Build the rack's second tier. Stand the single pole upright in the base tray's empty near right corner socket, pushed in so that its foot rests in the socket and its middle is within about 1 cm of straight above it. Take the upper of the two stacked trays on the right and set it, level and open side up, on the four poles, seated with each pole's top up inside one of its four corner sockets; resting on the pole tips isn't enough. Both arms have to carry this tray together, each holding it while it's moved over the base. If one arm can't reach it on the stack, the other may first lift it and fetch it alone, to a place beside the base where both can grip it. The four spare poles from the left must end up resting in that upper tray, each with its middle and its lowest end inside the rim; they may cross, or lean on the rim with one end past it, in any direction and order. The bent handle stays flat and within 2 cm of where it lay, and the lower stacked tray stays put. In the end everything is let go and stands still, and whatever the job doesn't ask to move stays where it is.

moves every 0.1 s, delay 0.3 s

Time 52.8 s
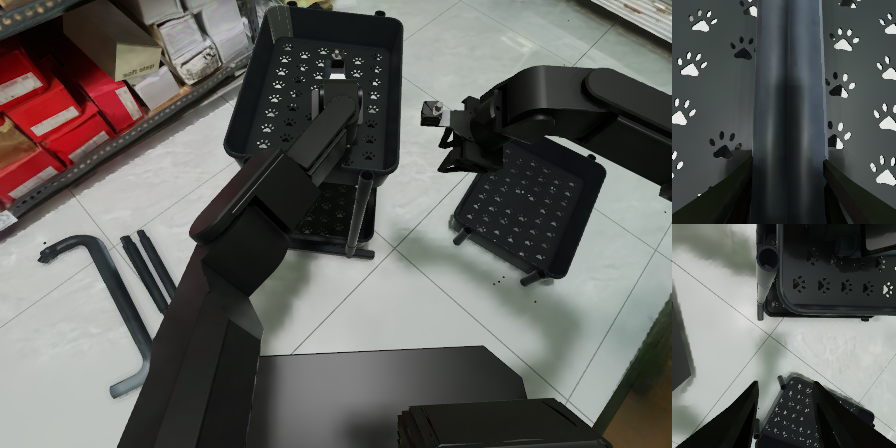C565 R549617336470593522513481597042e631565287 L505649388499585553600500502048e463606300

L499500500500500500516
L499500500500500500514
hold
hold
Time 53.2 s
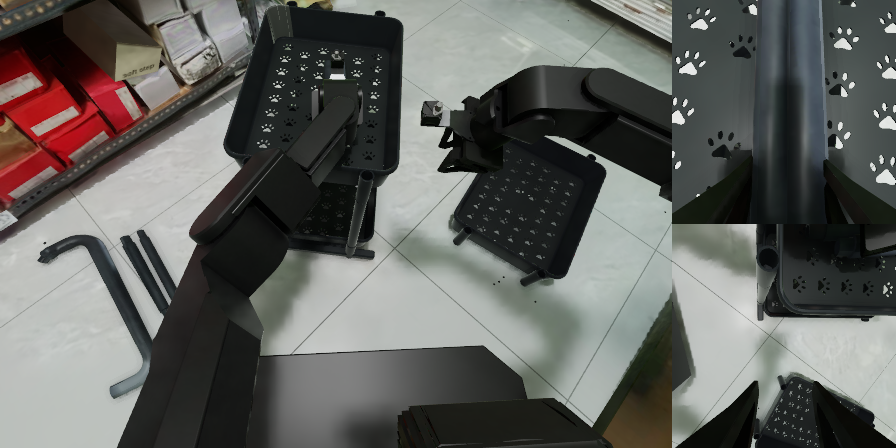C565 R549617336470593522513481597042e631565287 L505649388499585553600500502054e463606300

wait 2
L499486496
L500471492
L499447491
L497431490504501502500
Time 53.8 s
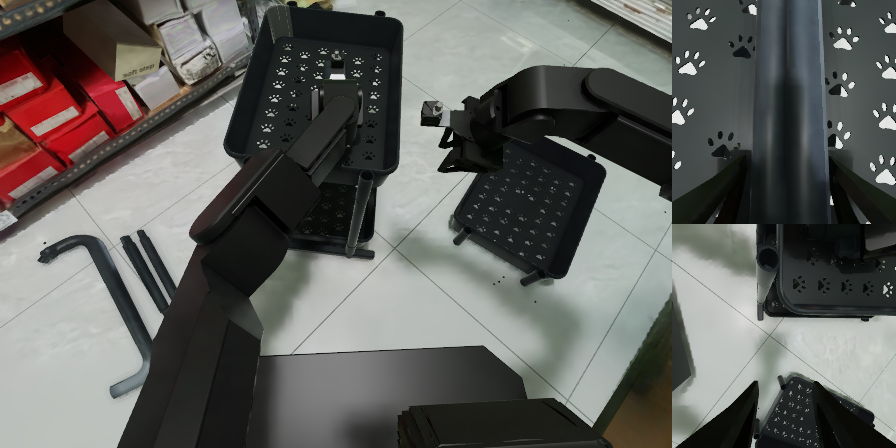C565 R549617336470593522513481597042e631565287 L505649388499585552600499502062e463606300

L484426491506500502500
L471434490506499501500
L447466491505495502505
L433488494505492503506
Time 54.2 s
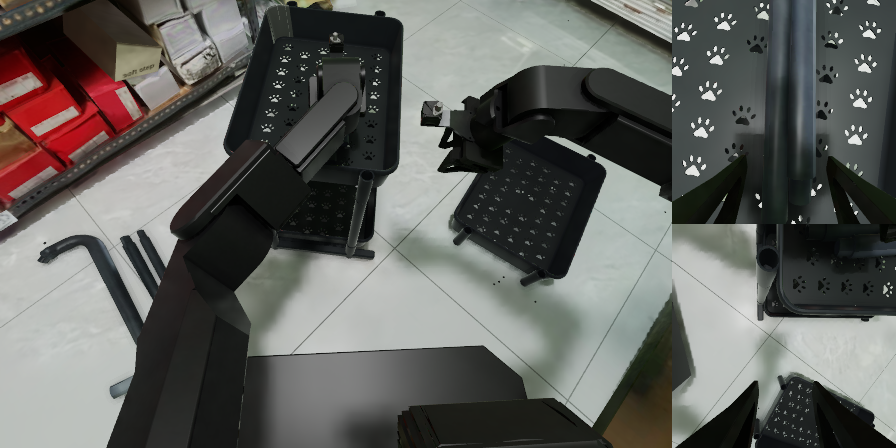C565 R549617336470593522513481597042e631565287 L504633381500587549600498504062e456602300

L429501492503491502506e447496484
L431504490502491502500e449494481
L431499491502492503505
L434498492502492502500
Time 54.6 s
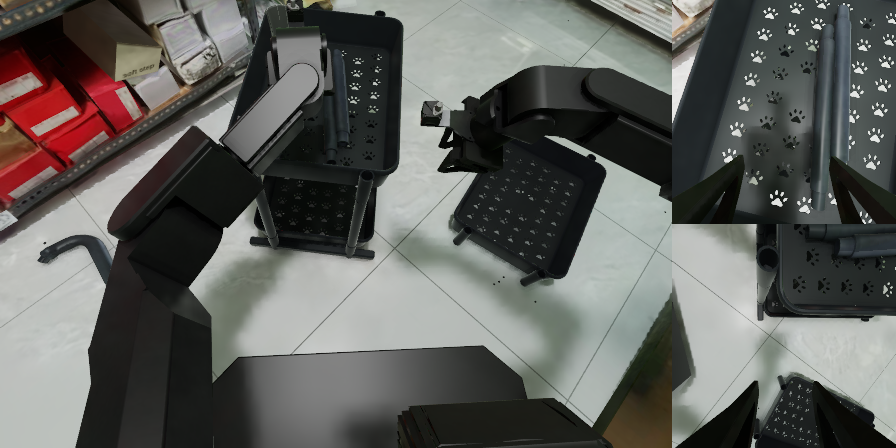C565 R549617336470593522513481597042e631565287 L484620378495585553599498512067e440597297

L435503490501492501505
L432502490501491500500
L430501490502491500505e461492473
L431501491502491501500e464490473
